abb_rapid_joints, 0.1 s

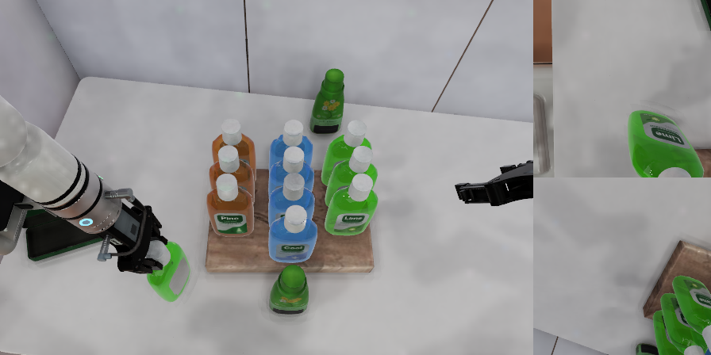R joints 46 54 -98 -125 -98 -90 44, 349 -193 316, 43 19 -88, -41 91 -1, 56. L joints -38 -63 122 95 89 75 50, 298 220 167, -1 -25 -97, 100 -3 -1, 30. Camera 102 55 764, 48 2 -88, 4 -100 0
T_ROB_R: MoveAbsJ [45.5,54.4,-97.5,-124.9,-98.3,-90.0,43.9], vmax, fine, tool0;
T_ROB_R: g_MoveTo 55.8;
T_ROB_L: MoveAbsJ [-38.1,-63.1,122.0,94.8,88.6,75.3,50.4], vmax, fine, tool0;
T_ROB_L: g_MoveTo 30.2;

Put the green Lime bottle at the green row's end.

T_ROB_R: g_MoveTo 56.0;
T_ROB_L: MoveAbsJ [-41.0,-59.1,118.8,98.6,85.1,78.3,43.1], vmax, fine, tool0;
T_ROB_L: g_MoveTo 0.0;
